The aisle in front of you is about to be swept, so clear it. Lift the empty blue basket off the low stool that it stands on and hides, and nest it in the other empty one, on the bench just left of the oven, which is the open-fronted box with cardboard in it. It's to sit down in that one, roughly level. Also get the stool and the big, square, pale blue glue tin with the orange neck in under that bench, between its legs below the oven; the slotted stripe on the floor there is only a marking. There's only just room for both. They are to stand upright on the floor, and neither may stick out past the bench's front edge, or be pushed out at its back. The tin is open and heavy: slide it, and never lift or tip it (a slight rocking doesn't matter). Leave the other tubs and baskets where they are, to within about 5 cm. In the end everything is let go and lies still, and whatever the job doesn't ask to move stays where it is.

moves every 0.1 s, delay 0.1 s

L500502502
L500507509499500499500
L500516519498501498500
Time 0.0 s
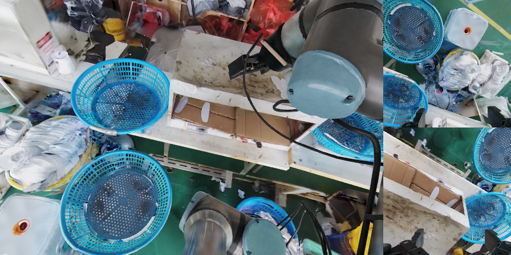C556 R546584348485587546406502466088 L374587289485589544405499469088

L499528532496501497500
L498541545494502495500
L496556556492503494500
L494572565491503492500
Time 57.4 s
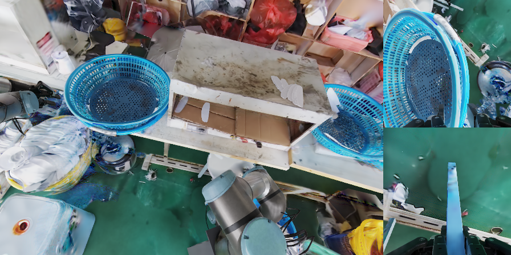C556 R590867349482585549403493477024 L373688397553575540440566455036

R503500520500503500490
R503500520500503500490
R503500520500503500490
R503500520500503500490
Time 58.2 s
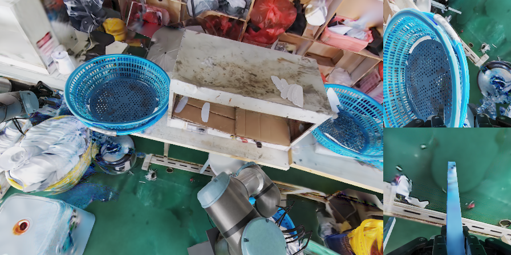C556 R591867359485585550402493482024 L373688397553575540440566455036

R503501521499504500490
R503501520500504500490
R503500520500503500490
R503500520500503500490
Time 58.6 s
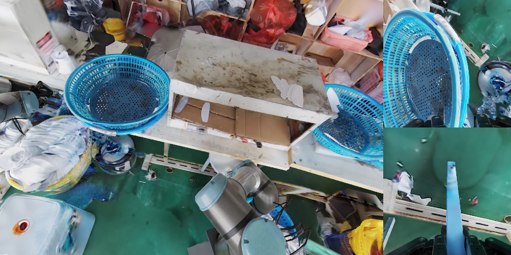C556 R592867363486585551401493485024 L373688397553575540440566455036

R503500520500503500490
R503501520499504500490
R503501520499504500490
R503501520499504500490
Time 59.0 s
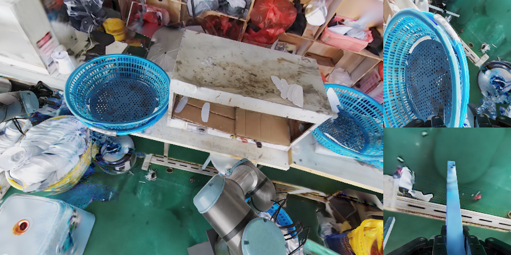C556 R593867368488585551401493488024 L373688397553575540440566455036

R500500500500500500490
hold
R500500496
R499500496
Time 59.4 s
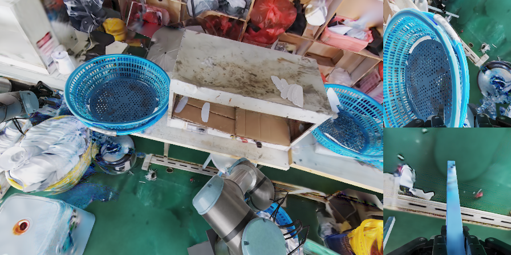C556 R593867370488585551401493489024 L373688397553575540440566455036

R498500497
R498500498
R499500498
R499501499
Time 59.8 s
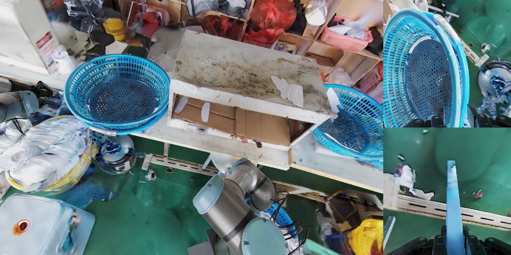C556 R593867369488585551401493488024 L373688397553575540440566455036

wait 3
R499501501
R500501502
R500501505500501500490
R501501507
R501501509501502500490
R502501510
R502501511501503500490
